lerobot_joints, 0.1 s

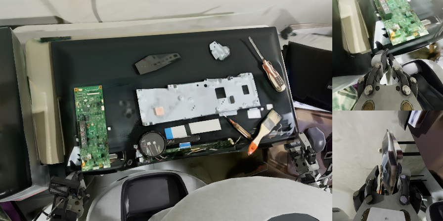R joints -113 -92 138 -70 24 -40 66, 189 -420 31, 99 8 -7, -7 -2 -100, 50. L joints 139 -78 -96 -100 91 -17 19, 166 269 9, 80 -28 -52, -33 -94 0, 0. Camera 177 179 911, 16 -20 -97, -14 -97 18
{"right_j1.pos": -112.8, "right_j2.pos": -92.1, "right_j3.pos": 138.4, "right_j4.pos": -69.8, "right_j5.pos": 24.1, "right_j6.pos": -40.1, "right_j7.pos": 65.7, "right_grip.pos": 41, "left_j1.pos": 138.8, "left_j2.pos": -77.8, "left_j3.pos": -95.5, "left_j4.pos": -100.2, "left_j5.pos": 91.2, "left_j6.pos": -17.4, "left_j7.pos": 18.6, "left_grip.pos": 0}

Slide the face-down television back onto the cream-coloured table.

{"right_j1.pos": -112.6, "right_j2.pos": -92.1, "right_j3.pos": 138.6, "right_j4.pos": -70.0, "right_j5.pos": 24.8, "right_j6.pos": -40.4, "right_j7.pos": 66.1, "right_grip.pos": 9, "left_j1.pos": 138.2, "left_j2.pos": -77.6, "left_j3.pos": -95.7, "left_j4.pos": -100.1, "left_j5.pos": 90.9, "left_j6.pos": -17.7, "left_j7.pos": 18.5, "left_grip.pos": 0}
